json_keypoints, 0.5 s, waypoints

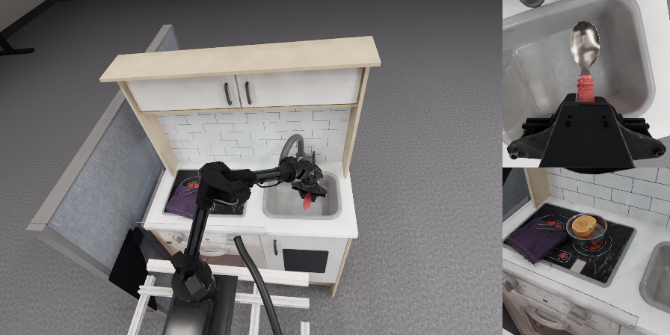R 294 -270 45, 15 -5 -99, -26 -96 1, 22. Camera -192 -258 764, 62 19 -76, 14 -98 -13
{"arm": {"points": [276.2, -263.5, 163.0, 300.0, -249.7, 44.3, 289.0, -290.2, 44.8]}}

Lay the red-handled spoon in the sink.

{"arm": {"points": [286.8, -279.9, 82.6, 307.6, -276.9, -35.9, 302.1, -296.1, -35.7]}}
